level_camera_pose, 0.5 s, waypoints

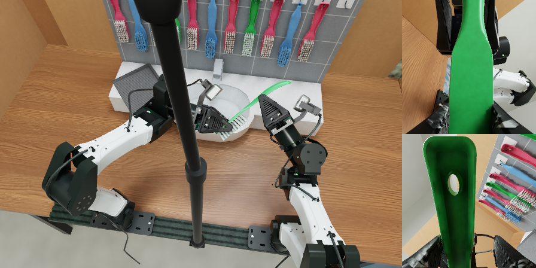R 157 605 464, -54 -40 74, 19 80 57, 43. L 70 656 414, 94 5 -34, -18 -77 -61, 34. Camera 981, 0 86 51, 100 0 0
R539651366446460574519580557043 L517664353594505466482423439034

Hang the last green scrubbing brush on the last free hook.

R539649366444459572519579559043 L517664353594505466482423439030
